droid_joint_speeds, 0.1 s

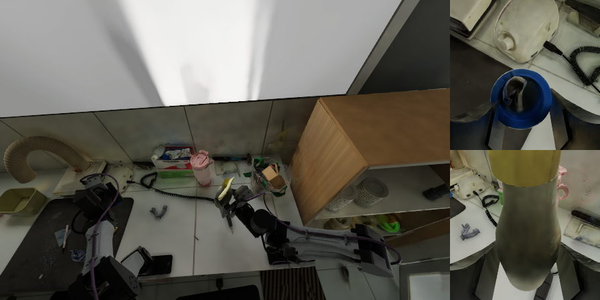R joints 70 53 24 33 33 4, 198 -37 235, 80 60 5, 60 -79 -10, 64. L joints 37 60 33 0 9 5, 281 490 145, 80 40 -45, 44 -90 -1, 47. Camera -84 -42 884, 62 -2 -79, -7 -100 -3

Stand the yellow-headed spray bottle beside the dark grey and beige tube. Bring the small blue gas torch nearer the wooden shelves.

[-0.52, -1.43, 0.32, -1.75, -0.50, -0.05, 0.73, -0.72, -0.45, -0.15, -0.31, -0.06, -0.06, 0.96]
